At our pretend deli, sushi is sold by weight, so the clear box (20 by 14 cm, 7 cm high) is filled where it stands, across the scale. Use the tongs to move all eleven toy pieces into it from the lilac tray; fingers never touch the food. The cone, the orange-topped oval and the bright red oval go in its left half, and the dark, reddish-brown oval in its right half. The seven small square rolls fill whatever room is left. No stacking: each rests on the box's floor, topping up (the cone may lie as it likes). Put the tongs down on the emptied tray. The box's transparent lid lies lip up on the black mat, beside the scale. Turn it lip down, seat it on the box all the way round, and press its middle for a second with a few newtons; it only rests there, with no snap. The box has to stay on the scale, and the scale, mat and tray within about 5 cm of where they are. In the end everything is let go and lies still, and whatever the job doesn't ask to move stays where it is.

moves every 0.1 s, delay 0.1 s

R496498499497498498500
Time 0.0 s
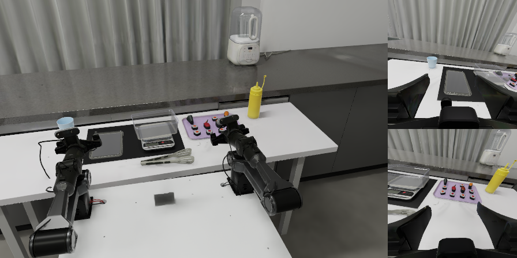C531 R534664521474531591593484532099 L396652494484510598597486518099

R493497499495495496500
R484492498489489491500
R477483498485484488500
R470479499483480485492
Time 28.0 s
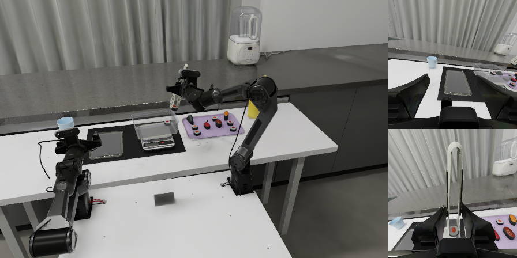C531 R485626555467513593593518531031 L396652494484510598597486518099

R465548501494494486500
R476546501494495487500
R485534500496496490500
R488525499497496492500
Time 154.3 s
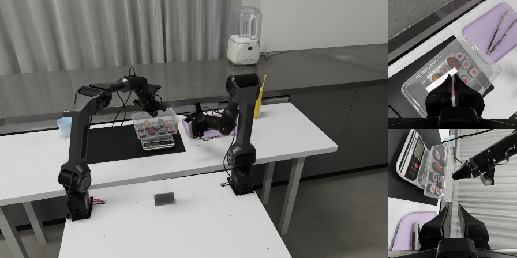C531 R493659548424516563487401509017 L457665558520588542591499459003

L501507500
L501508500
L501507500
L501507500
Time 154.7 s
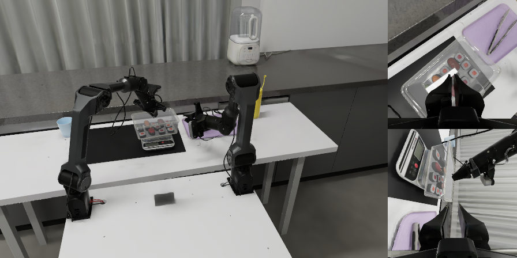C531 R493659548424516563487401509017 L457665559520588544591499459003

L500507499
L500506498
L500506498
L500506498
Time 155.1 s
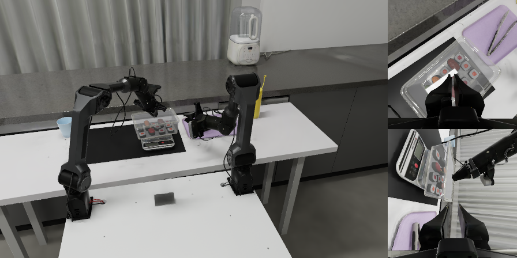C531 R493659548424516563487401509017 L457665559521587544591499459003

L500505498
L500505498
L499505498
L499505498
L499505498
L500505498
R501499499501501501500 L500505498
R502497499 L500505498
R504491497504501501508 L499505498
R506485496506502502508 L499505498
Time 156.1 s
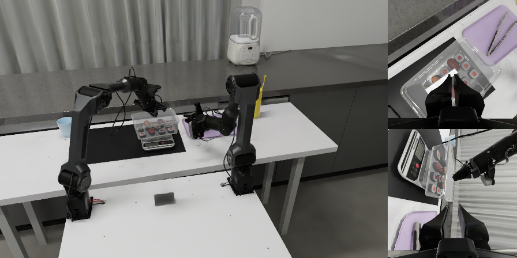C531 R493660547425517564487401510017 L457665559521587544591499459003

R509480493508503502518 L499501498
R512475492509504503514 L500498498
R514472492510504504520 L498489494
R515472493510505504514 L496480490
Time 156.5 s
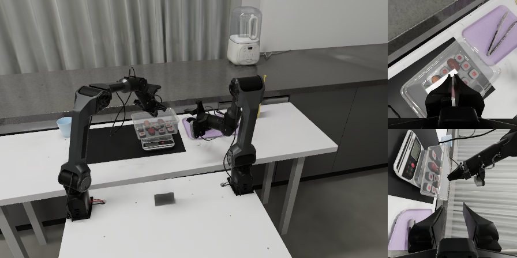C531 R495653544426510566488401502041 L457665559521587544591499459003

R514475494509504503515 L490471478500500499519
R511478494508503503509 L486463469503500498519
R509485497505503503505 L482457462506500497527
R506491498503502502500 L479457460508500497518
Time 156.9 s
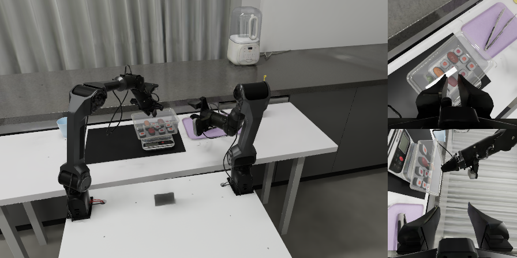C531 R499646542428502570490401492059 L454660551521588543591499459025

R504495500 L479460461508500496526
R503497502 L480462464508500496518
R502500503 L485470474507500497513
R502501503 L490477482506500498505
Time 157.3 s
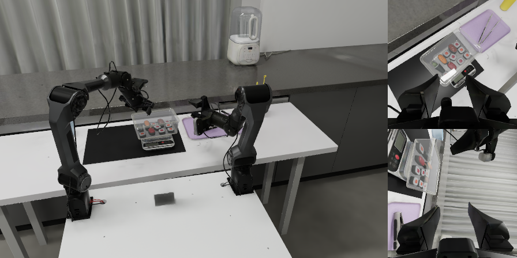C531 R500644541429499570491401490060 L447649537524585548591498458057

R502501503 L495486493504499499500
R502501503 L498492499
R501501502 L500495503
L500496504
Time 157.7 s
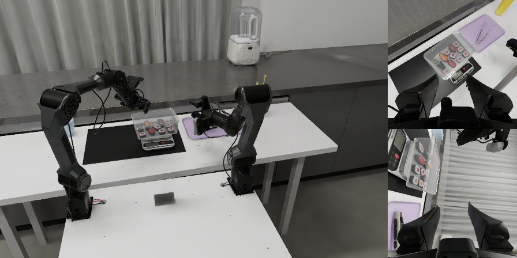C531 R500644541429499571491401490060 L446645533525583550591498458060

L500496504
L499496505
L500496504
L500496504
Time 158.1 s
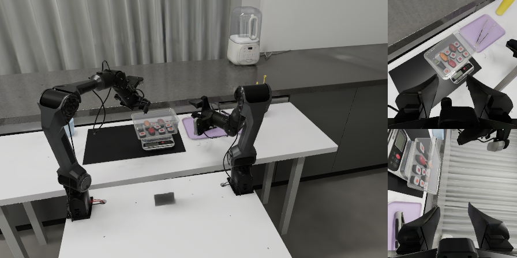C531 R500644541429500571491401491060 L445645533524583551591498459060

R500498500 L501497503
R500498500 L501498503
R500498500 L501499502
R500497500
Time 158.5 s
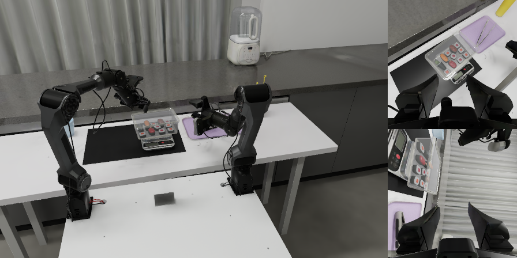C531 R500644541429500571491401491060 L445644534524582552591499459060

R500497500
R500498500
R500498500
R500498500
R500498500
R499498500
R499498500
R499498500
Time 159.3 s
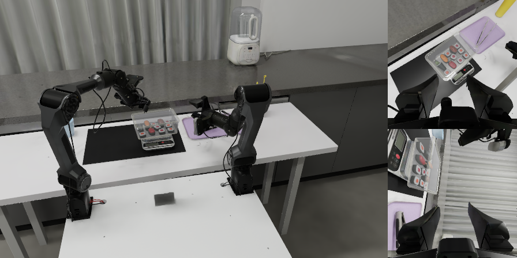C531 R501644542429500571491401491060 L445644534524582552591499459060

R499498499
R499498499
R499498499
R499498499
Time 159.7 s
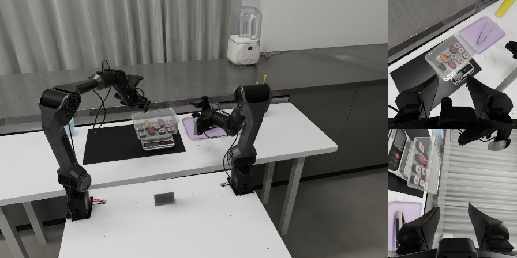C531 R501644542430500571491401491060 L445644534524582552591499459060

R499498499
R499498499
R499498499
R499498499
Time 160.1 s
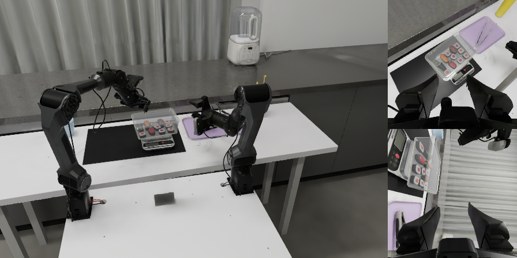C531 R501644542430500571491401491060 L445644534524582552591499459060

hold
hold
hold
hold
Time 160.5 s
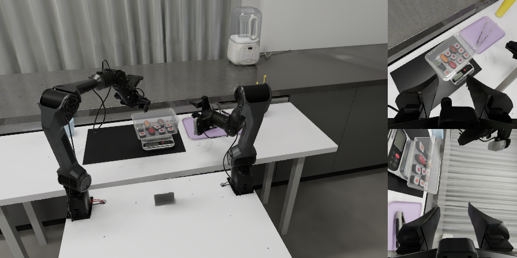C531 R501644542430500571491401491060 L445644534524582552591499459060

done
